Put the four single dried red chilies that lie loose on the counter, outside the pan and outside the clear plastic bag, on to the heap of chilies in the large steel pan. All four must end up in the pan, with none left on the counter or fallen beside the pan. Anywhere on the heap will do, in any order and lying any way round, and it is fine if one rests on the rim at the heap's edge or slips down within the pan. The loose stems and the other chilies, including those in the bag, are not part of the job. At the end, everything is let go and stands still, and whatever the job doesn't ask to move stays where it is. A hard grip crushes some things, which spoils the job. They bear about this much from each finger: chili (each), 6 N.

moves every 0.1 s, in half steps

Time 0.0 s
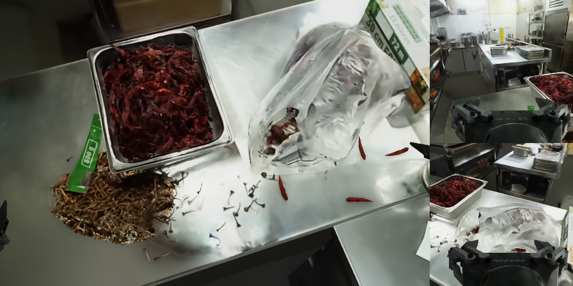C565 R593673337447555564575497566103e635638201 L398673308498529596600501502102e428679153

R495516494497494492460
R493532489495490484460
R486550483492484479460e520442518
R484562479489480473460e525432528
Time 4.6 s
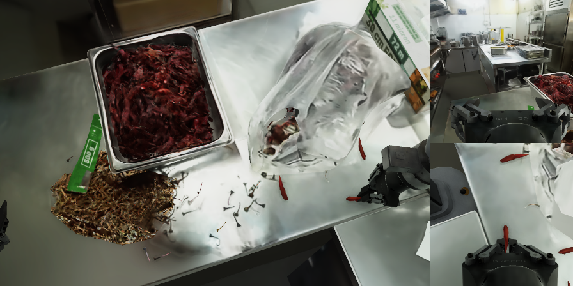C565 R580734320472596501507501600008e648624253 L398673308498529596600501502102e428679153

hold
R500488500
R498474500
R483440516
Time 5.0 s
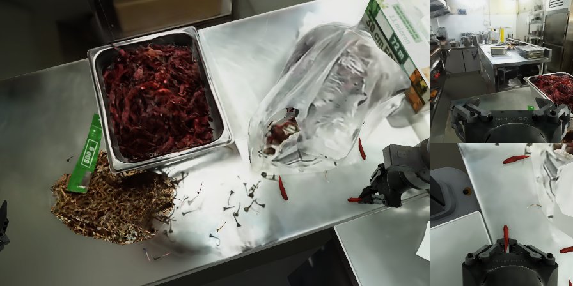C565 R580731318472596499507503600008e648624252 L398673308498529596600501502102e428679153

R472412523
R478438522
R491478515
R501498506
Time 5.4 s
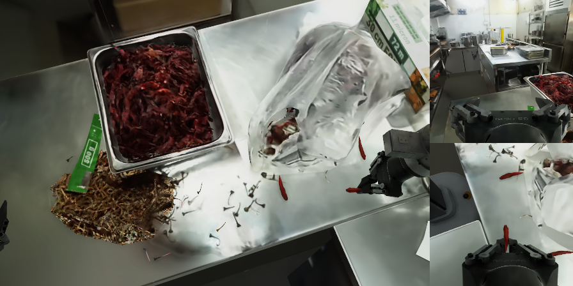C565 R577722321472596500507502600008e648625251 L398673308498529596600501502102e428679153

R500498504
R500498504
R500498504
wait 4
R486492501500496500500
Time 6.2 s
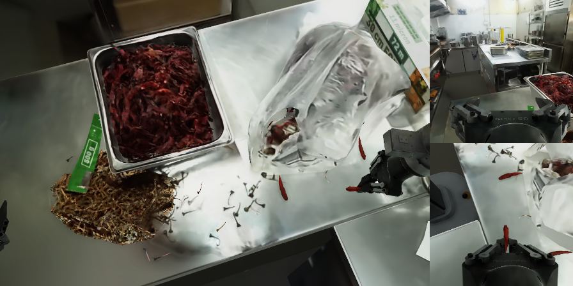C565 R577721321472596501506501600008e648625252 L398673308498529596600501502102e428679153

R470484501500492500500
R448476503502486502500
R434474502502482502500
R430474505502482500500
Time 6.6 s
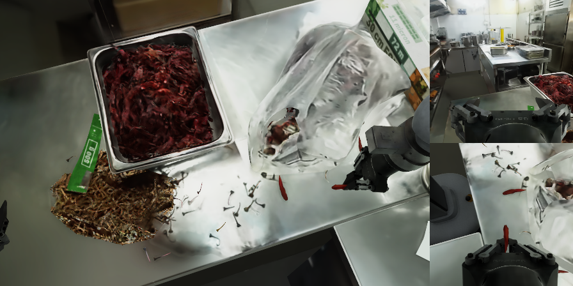C565 R567717322472596499497500600008e647624260 L398673308498529596600501502102e428679153

R430476507504482500500
R433476512504480502500
R433476512502480502500
R434476520502482500500
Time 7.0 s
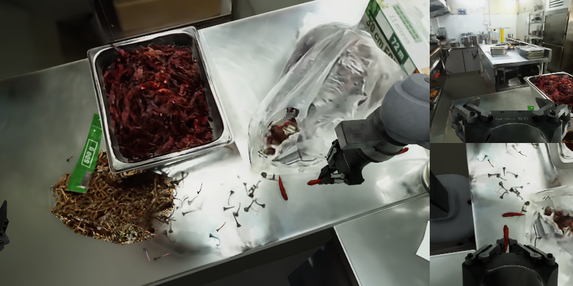C565 R553712324471596497483499599008e643621274 L398673308498529596600501502102e428679153

R436478522502482500500
R436480528504482502500
R437480530504484502500
R437482530502484500500
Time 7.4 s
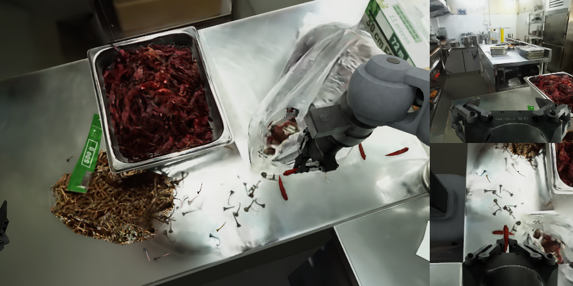C565 R540709329471596495471497596008e636617289 L398673308498529596600501502102e428679153

R437482532502482502500
R439484534504482502500
R441486536504484500500
R439488534502482502500
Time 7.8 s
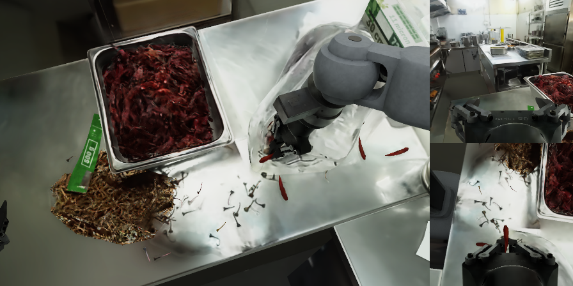C565 R527705336471596494459494591008e626614302 L398673308498529596600501502102e428679153

R437490536502482502500e441472558
R439492536502484500500e439470554
R441490540502484500500
R441492538502484502500
